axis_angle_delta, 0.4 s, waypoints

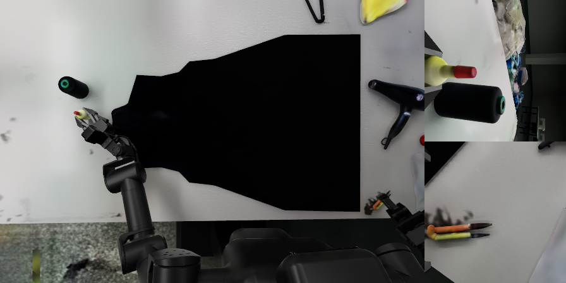R 48 -564 80, 19 -19 -96, -76 -65 -2, 103. L 375 594 47, 62 74 -26, 76 -64 0, 32. Camera 287 202 968, 0 -9 -100, 2 -100 9

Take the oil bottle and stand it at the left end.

right position: -0.7 -1.1 -0.5; rotation: 0.03 0.38 -0.93 2.5; gripper: 10.4
left position: 0.0 0.0 -1.1; rotation: 0.49 -0.82 -0.28 0.2; gripper: 0.0
